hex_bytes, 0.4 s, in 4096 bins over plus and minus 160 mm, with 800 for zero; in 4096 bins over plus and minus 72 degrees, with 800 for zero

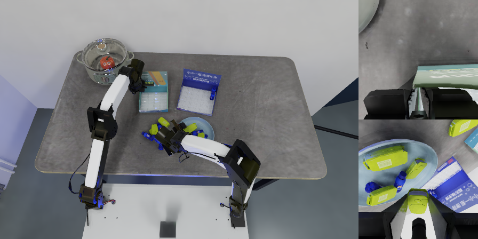R 57 895 420, 31 68 66, -54 -45 71, 31. L -194 923 670, 1 94 34, 100 -1 2, 2. Camera 981, 2 88 47, 100 -2 0

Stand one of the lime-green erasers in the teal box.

957A6E8107548F9C61CB7800800800800800800FF5
